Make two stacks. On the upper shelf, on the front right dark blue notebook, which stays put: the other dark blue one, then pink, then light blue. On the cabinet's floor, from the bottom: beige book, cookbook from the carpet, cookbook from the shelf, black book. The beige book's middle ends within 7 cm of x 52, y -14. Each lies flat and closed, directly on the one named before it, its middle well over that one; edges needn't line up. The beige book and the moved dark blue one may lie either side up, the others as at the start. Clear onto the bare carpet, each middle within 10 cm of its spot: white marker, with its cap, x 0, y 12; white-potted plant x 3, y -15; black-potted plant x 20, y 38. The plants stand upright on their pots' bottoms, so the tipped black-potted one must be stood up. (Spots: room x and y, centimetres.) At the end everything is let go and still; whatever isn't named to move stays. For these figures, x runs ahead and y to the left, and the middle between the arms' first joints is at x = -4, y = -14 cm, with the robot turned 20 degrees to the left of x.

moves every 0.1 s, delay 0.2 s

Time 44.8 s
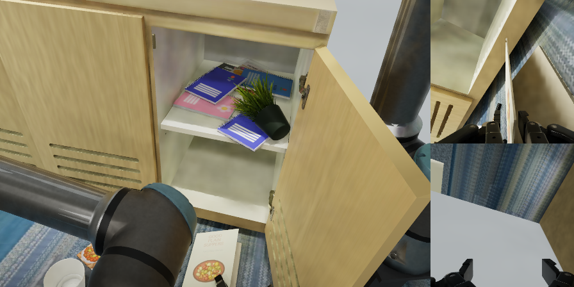C539 R688540444497588547400501491088 L516735365464527589545589491026

L498504504
L498503502
L498503501
L498502501
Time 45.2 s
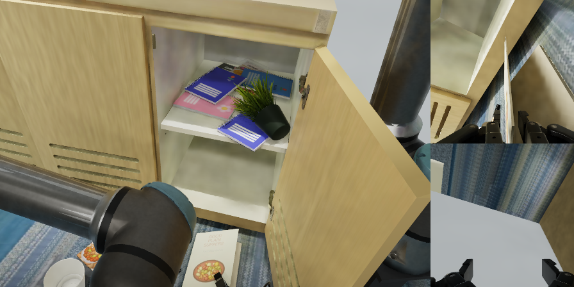C539 R688540444497588547400501491088 L516737367464527589545589491026

L499502501
hold
hold
hold
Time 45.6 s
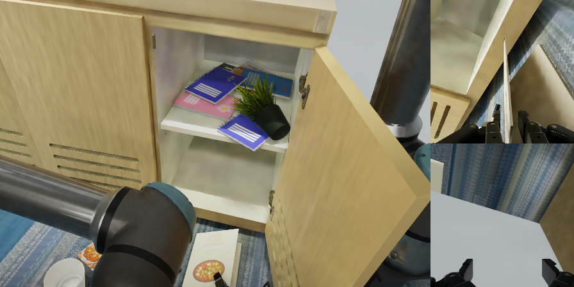C539 R688540444497588547400501491088 L515737367464527589545589491026

hold
hold
L500499499500500500474
L500499499500500500474
L500499499500500500474
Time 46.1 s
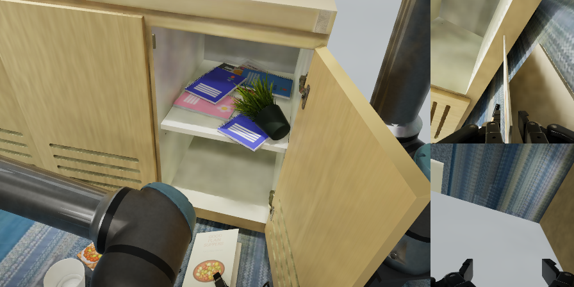C539 R688540444497588547400501491088 L515737367464527589545589491026

hold
L500499500500500500483
hold
hold
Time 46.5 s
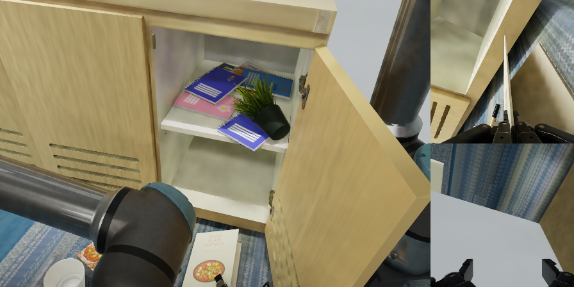C539 R688540444497588547400501491088 L515737367464527589545589491003

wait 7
L500493500
L500485499
L501470498500501499497
L501457497500502498497
L503440495500503497497
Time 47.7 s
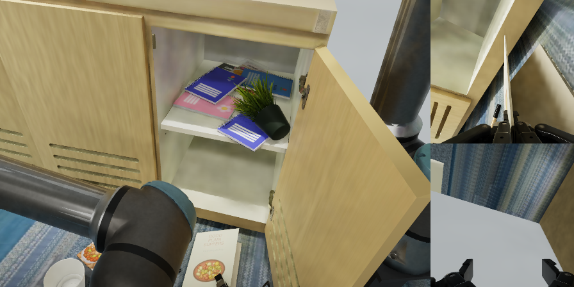C539 R688540444497588547400501491088 L515736367464527589545589491003

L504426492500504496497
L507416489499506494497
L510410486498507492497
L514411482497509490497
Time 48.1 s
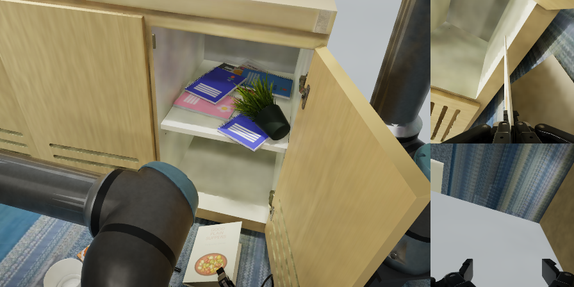C539 R688540444497588547400501491088 L516723366466528590547588490003

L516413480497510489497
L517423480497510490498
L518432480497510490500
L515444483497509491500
